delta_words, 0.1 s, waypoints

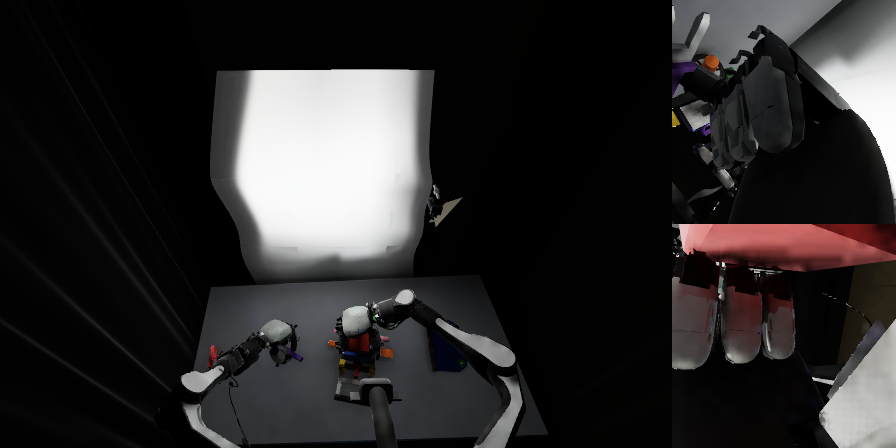R 55 1030 449, -9 79 -61, 99 -2 -17, 71, tips 26 124 76, 31 27 84, 25 75 10, 40 75 -2, 55 74 -17. L -173 1127 477, 77 53 -35, 41 0 91, 14, tips 35 -93 67, 34 -52 69, 16 -73 11, 31 -72 -3, 44 -72 -18. Camera 1193, -1 71 71, 100 2 0

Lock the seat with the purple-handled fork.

R right 1 up 1 near 1 tipnear 2 close 44t500500500i500500500 L right 6 up 6 tipnear 1 ccw 3 tipright 2 close 14t500499500i500500500r500500500
